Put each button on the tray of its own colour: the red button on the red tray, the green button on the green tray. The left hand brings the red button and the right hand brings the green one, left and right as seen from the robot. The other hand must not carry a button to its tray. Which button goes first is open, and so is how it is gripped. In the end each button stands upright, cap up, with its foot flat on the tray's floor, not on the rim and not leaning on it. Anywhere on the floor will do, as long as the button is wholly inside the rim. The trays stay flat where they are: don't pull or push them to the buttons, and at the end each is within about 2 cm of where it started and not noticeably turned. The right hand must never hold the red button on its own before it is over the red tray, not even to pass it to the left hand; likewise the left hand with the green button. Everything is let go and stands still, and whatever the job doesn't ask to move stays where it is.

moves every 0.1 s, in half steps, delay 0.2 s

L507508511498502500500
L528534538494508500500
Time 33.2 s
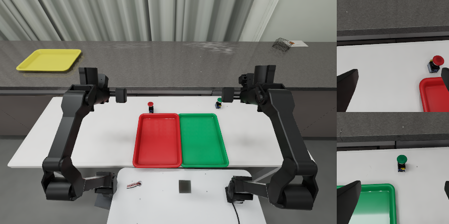C552 R581621370502567574600502496086 L436624375502564577600502496086

L560570569488516501500
L590606589482524500500
L608630588480526501500
L616640576480526503500
L612640555481524505500
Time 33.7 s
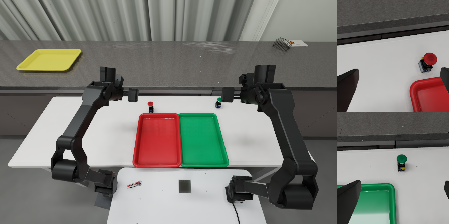C552 R581621369502567574600502496086 L452643391512572568598501481086

L595618534484520504500
L558576517490512502500
L522530507496506501500
L504506501
hold
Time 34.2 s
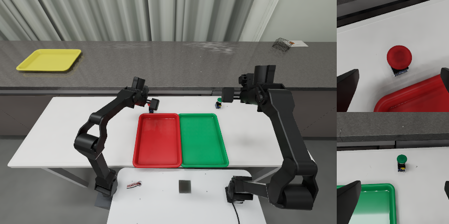C552 R581621369502567574600502496086 L471668398519580557594501467086

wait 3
R501506512
R504526540496500499500
R509558578490502500500
R510588607487502499500
R515614618485502499500
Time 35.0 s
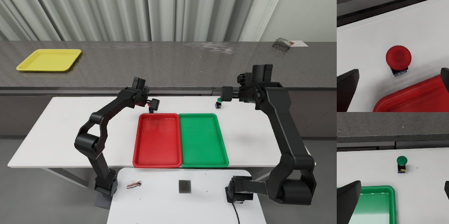C552 R582627377502570572600501496086 L471668398520580557594501467086

R517634617484502500500
R516642605485502499500
R513636585487502499500
R511614561489502499500
R507572535494502500500
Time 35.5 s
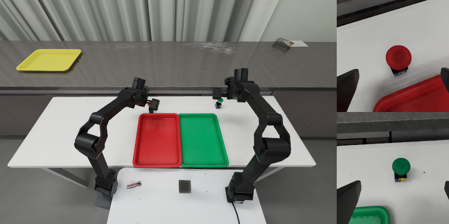C552 R585660403504578562600500494086 L471668398520580557594501467086

R501530514
R501504504
hold
hold
hold
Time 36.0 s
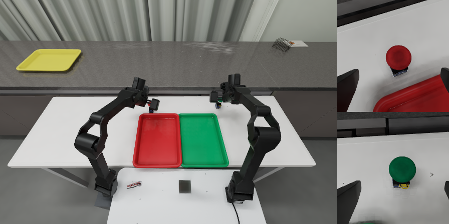C552 R586669407505580560600500493086 L471668398520580557594501467086

R501508506 L502508508
R501516514 L503518514
R502518518 L508524517
R504520517 L508528517
R504514516 L506522515
R503518514 L506520515
R502518516 L508522517
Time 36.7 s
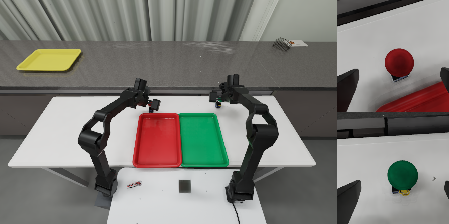C552 R587674410505580560600500493086 L472673402520580557594501467086

R500520516 L509524518
R500520518 L507524519
R501516514 L506520515502500500500
R501514512498500500484 L507518511502500500483
R501514512498500500484 L505518511500500500483
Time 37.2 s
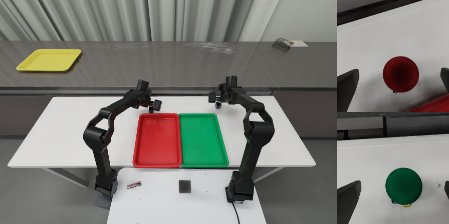C552 R587678414505580560600500493086 L474678406520580557594501467086

R500508508500500502460 L502512508500500500460
R500504502500500500460 L500504502500500500460
R500500500500500500460 L500500500500500500460
R500502500500500500465 L502502500500500500465
R500500500500500500468 L498500500500500500468
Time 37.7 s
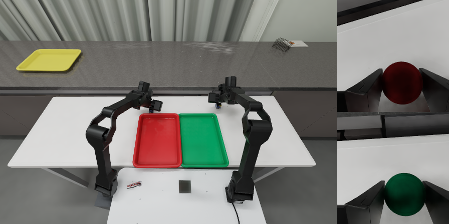C552 R588680416505581559600500492034 L474681407520580557594501466033

R500502500500500500468 L500500500500500500468
R500500500500500500468 L498500500500500500468
R500488502 L500488500
R500478502 L503476503
R501470504 L500470506
R503468503 L499470502
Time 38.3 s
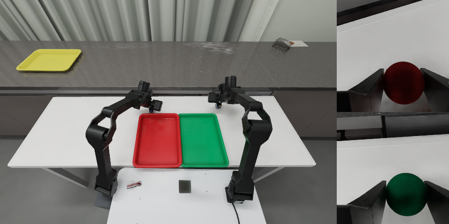C552 R588678416505581559600500492034 L474679407520580557594501466033

R500468502 L500470500
R499468502 L498470500
R498468500 L500470502
R500468502 L499468502
R500466502 L500468500
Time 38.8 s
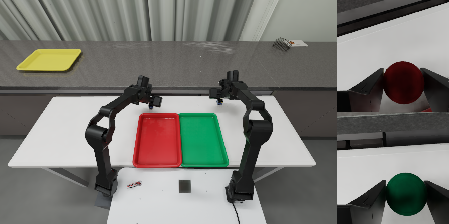C552 R588671417505581559600500492034 L474671408520580557594501467033

R500478500 L500480500
R502492500 L500492500
hold
hold
hold
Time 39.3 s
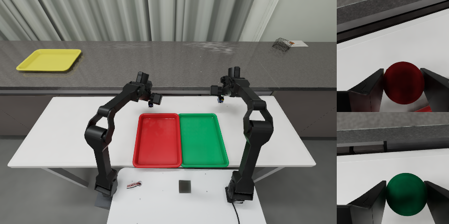C552 R588667417505581559600500492034 L474667408520580557594501467033

R494500491500498500490 L502500493
R487500481500496500490 L502500485500502500490
R483500473500494500490 L501500481500504500490
R484500475500494500490 L501500481
R484500475500494500490 L503500481500504500490
R483502473500494500490 L501498481
R483500473500494500490 L503500479500504500490
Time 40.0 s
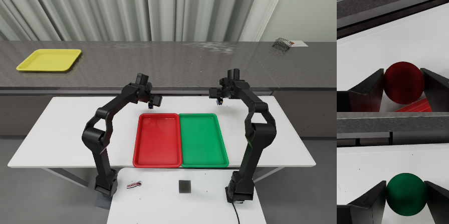C552 R585667411502581559600500496034 L475667404521580557594501465033

R487500481 L502500485
R487500481500496500490 L501500485500504500490
R486500479500494500490 L502500483
R483500473500494500490 L503498481500504500490
R481500474500494500490 L503500481
